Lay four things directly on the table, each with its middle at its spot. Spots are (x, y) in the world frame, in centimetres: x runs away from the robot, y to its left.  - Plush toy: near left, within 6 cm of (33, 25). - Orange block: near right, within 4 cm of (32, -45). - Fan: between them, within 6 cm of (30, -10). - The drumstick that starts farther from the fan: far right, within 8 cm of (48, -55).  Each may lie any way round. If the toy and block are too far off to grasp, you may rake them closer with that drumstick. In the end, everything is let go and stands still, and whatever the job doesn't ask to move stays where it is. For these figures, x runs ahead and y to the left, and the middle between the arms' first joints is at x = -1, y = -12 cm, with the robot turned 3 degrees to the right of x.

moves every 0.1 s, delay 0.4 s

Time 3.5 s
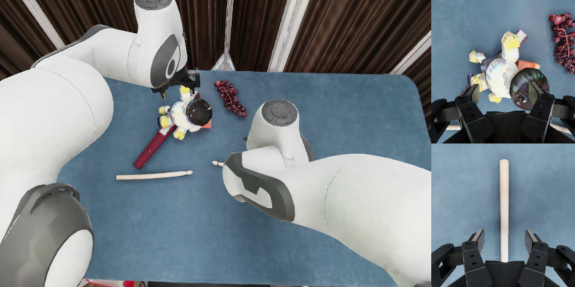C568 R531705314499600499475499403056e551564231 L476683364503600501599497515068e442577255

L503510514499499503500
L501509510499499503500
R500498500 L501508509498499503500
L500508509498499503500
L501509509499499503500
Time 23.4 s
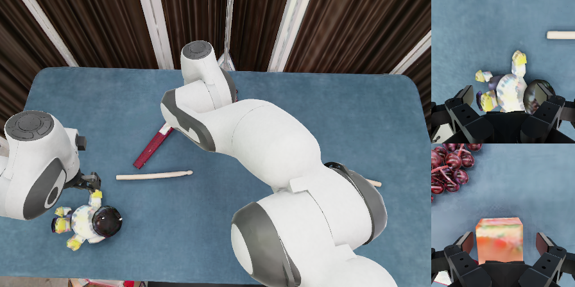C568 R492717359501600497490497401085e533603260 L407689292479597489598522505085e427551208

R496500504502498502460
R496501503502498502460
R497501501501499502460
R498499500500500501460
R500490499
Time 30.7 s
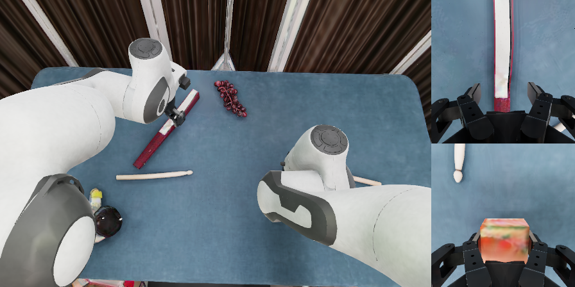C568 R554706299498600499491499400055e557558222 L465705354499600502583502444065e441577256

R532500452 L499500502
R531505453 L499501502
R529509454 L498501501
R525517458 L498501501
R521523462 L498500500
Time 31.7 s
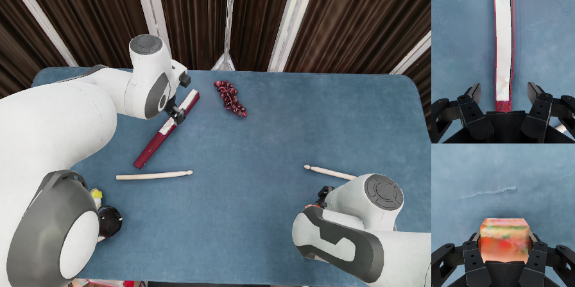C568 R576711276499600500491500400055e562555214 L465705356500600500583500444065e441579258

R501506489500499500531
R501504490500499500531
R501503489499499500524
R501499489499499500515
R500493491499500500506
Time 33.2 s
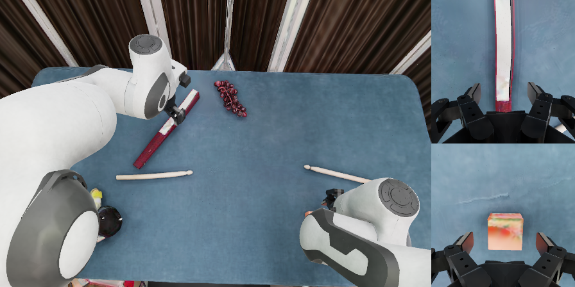C568 R578702274499600501492500400085e560552203 L465705356500600500583500444065e441579258

R498479490
R498483491
R498484491
R498485491
R498484491
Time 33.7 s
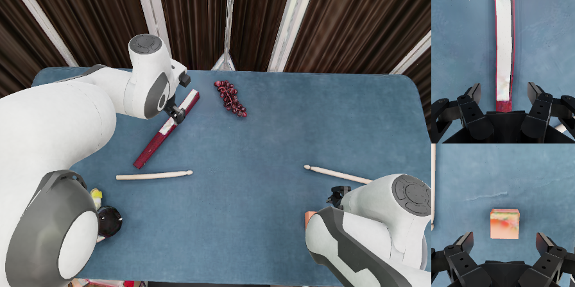C568 R578694273499600501492501400085e557551193 L465705356500600500583500444065e441579258

R499485491
R499488492
R499490492
R499493492
R499494492
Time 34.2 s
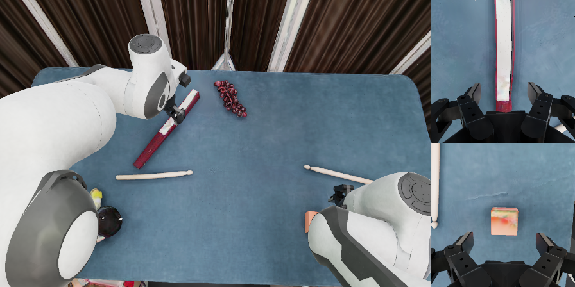C568 R578691273499600501492501400085e555550189 L465705356500600500583500444065e441579258

R499495492
R499495492
R499495493
R499496495
R499497497
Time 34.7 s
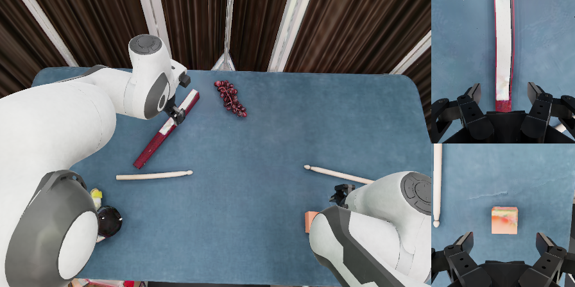C568 R578689273499600501492501400085e555550187 L465705355500600500583500444065e441579258

R499499498
hold
hold
R499501501
R499501502
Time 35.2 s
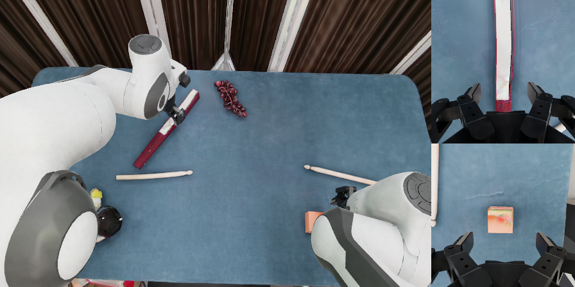C568 R578688271499600500492499400085e554550184 L465705355500600500583500444065e441579257

hold
hold
hold
hold
hold
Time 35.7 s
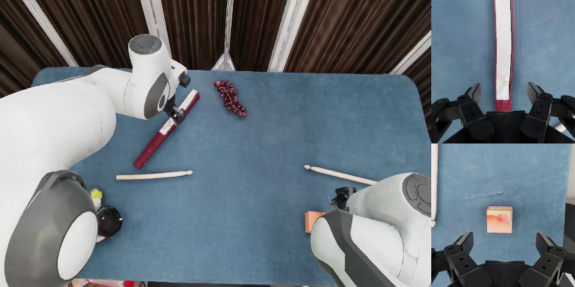C568 R578688271499600499492499400085e554550184 L465705355500600500583500444065e441579258

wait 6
L499505501500501500500
L499509501
L499520501500503500500
L499530502500505500500
L499535504501505500500
L499536507502504500500
L499528508502504500500
L499519509502504500500
L499511510502503500460
L499506512503503500460
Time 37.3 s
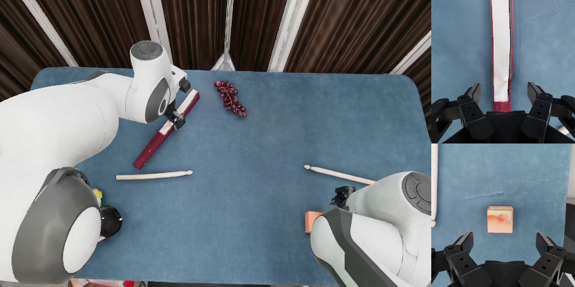C568 R578688271499600499492499400085e555550184 L464712353500600498582499443065e441581259

L500505512503503500460
L500505512503503500460
L500505511502503500460
L499505510502503500466
L499505508501502501471
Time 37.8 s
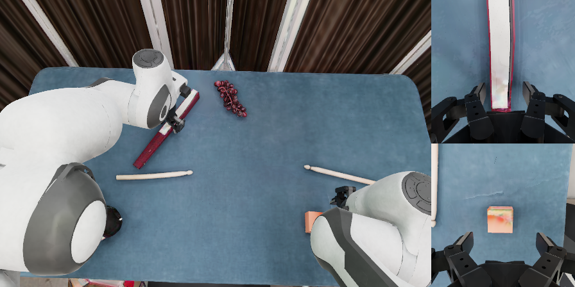C568 R578688271499600499492499400085e555550184 L464715353500600498582499443047e441583261

L499503505501501501471
L499494503501501501471
L499485501
L499471501
L499458499
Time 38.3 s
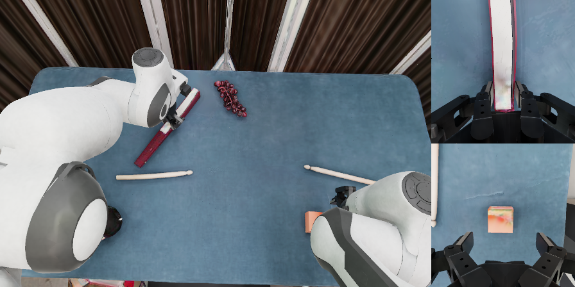C568 R578688271499600499492499400085e555550184 L464715355500600499581500441029e441584261

L499456496
L498458491
L498470489497500501490
L498481487496500501490
L498490486496500501490
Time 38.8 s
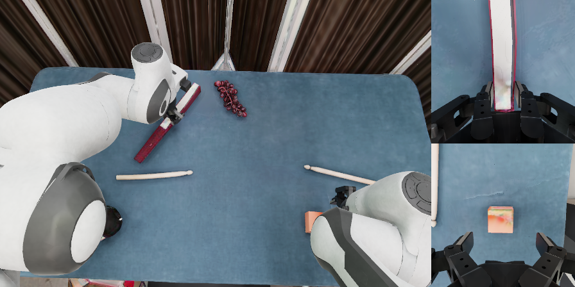C568 R578688271499600499492499400085e555550184 L465709358500600503580501440029e441583260

L499493486496500501490
L499493487497500500490
L499493487497500500490
L499493488
L500493490
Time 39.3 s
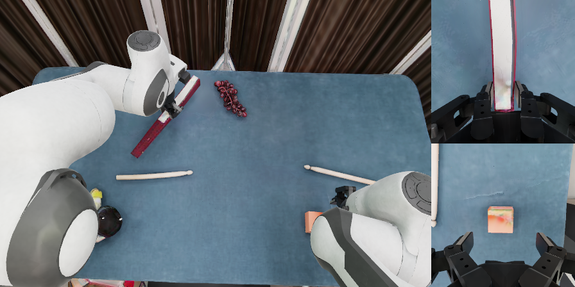C568 R578688271499600499492499400085e555550184 L464703359500600503580502440029e441579258

L500495493
L501497496
L501500498
hold
L501502501
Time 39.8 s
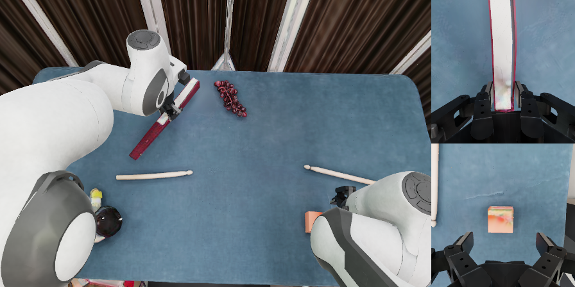C568 R578688271499600499492499400085e555550184 L464702356499600500580501440029e441578257

L501502502
L500501503
L500501503
L500501503
L500501503
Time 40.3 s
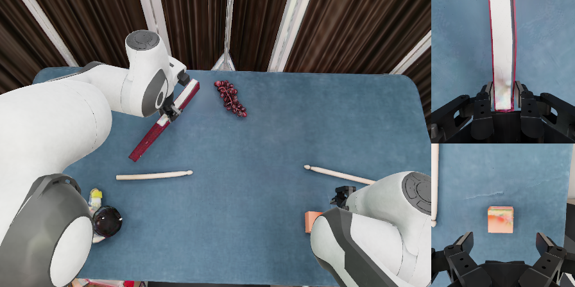C568 R578688271499600499492499400085e555550184 L464701355500600500580500440029e441577256

L501501503
L501501503
L501501503
L501501503
L501501503
L501501503
L501501503
L505501499
L509502494
L518502485500502500490
L525503477500504501490
L530503470500507501490
L532501465501509502490
L531498462501511502490
L528495461501512502490
L526494461502514503490
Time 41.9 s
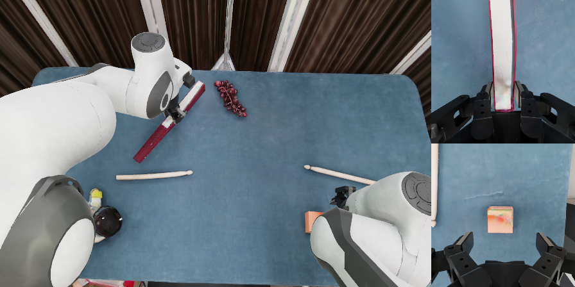C568 R578688271499600499492499400085e555550184 L471703352501600499578498437029e442577255

L524494462502515503490
L523495462502516503490
L523495461502516503490
L521496460502516503490
L520496459503517503490
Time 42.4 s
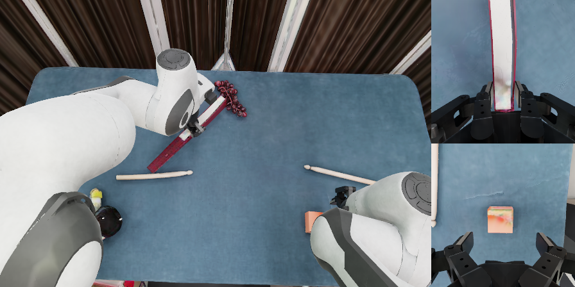C568 R578688271499600499492499400085e555550184 L484704342502600498569497428029e445574252

L516496456503517503490
L512497454503517503490
L507496451502518503490
L502496450502518503490
L497496449502518502490
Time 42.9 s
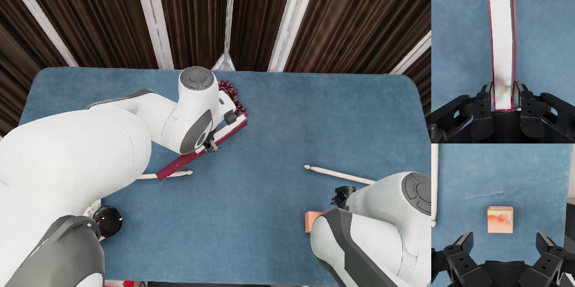C568 R578688271499600499492499400085e555550184 L497704328502600498552497415029e448571247

L493496449503517502490
L489496448503517502490
L486496448503516502490
L484495448503516502490
L483495448503516502490
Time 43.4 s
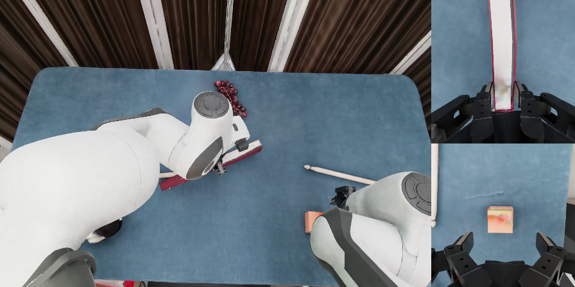C568 R578688271499600499492499400085e555550184 L502705314501600497535497406029e449567242

L482495448503515502490
L482496448503514502490
L483497449503513502490
L483499449503512502490
L485503450502510501490
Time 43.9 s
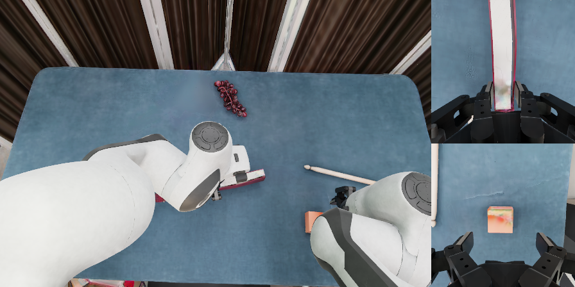C568 R578688271499600499492499400085e555550184 L500705296501600498514498401029e447561233

L486507451502508501490
L488515457502505501490
L490522462502503501490
L492524472
L494524480
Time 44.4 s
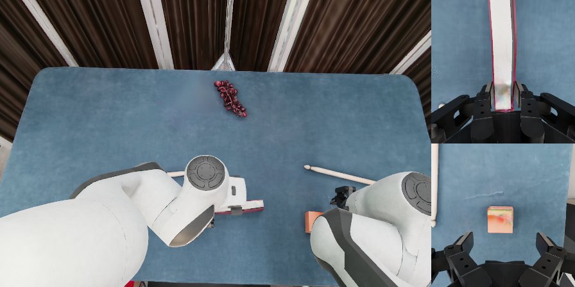C568 R578688271499600499492499400085e555550184 L497707281500600498501498400029e447558226

L496519488
L497513493
L497508495501499500536
L497504496501499500536
L497503496501499501536
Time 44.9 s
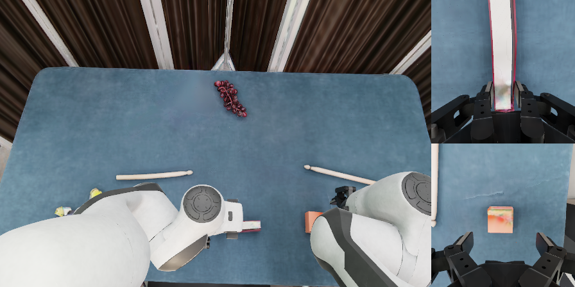C568 R578688271499600499492499400085e555550184 L496713270500600499497499400029e448558226

L496503496501499501527
L496499496501499501519
L497495496501499501510
L498482496
L498469497
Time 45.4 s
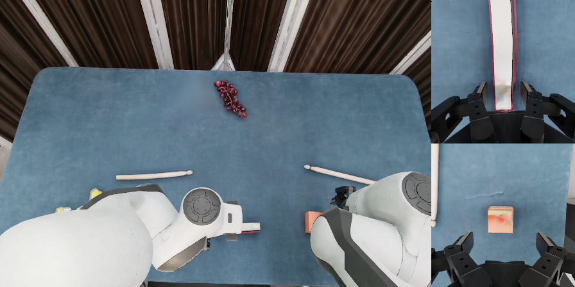C568 R578688271499600499492499400085e555550184 L496715270500600499497499400051e449559228

L497450496500500501520
L492436496500501502520
L488433496501501502516
L486435495501501502508
L485450493
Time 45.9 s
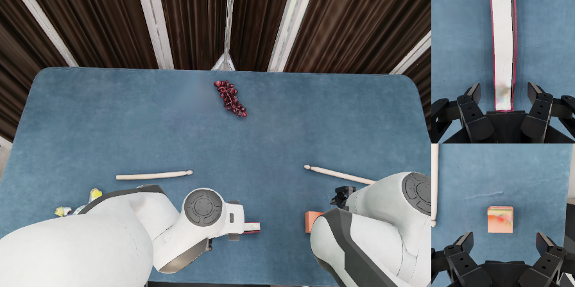C568 R578688271499600499492499400085e555550184 L498711270501600500499500400069e447557223

L487463491
L489479489
L492490488
L493496488498502501500
L494498489497502501500
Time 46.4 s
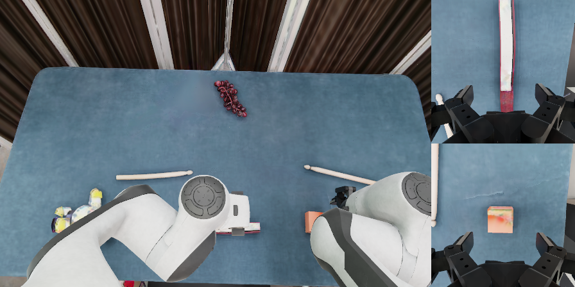C568 R578688271499600499492499400085e554550184 L497691272501600502499502400085e442552205

L495498489497501501500
L496497490
L496497492
L497497495
L498497497
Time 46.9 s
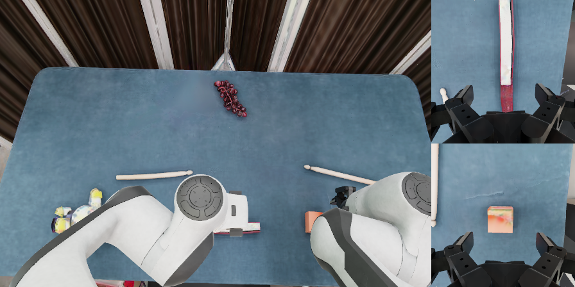C568 R578688271499600499492499400085e554550184 L496689271500600502499502400085e440551200

L499498499
hold
hold
hold
hold
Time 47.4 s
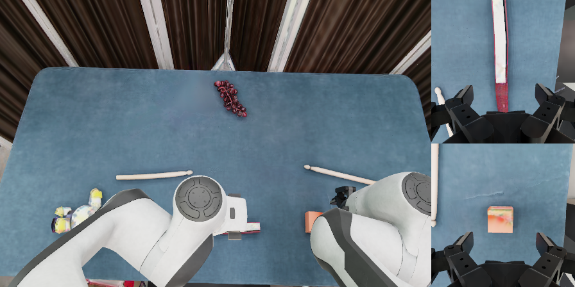C568 R578688271499600499492499400085e554550184 L495688269499600500498500400085e440551198

hold
hold
hold
hold
hold
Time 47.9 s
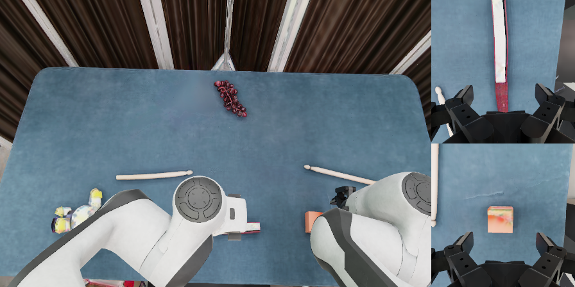C568 R578688271499600499492499400085e554550184 L495688269499600500498500400085e439551197

hold
hold
hold
hold
hold
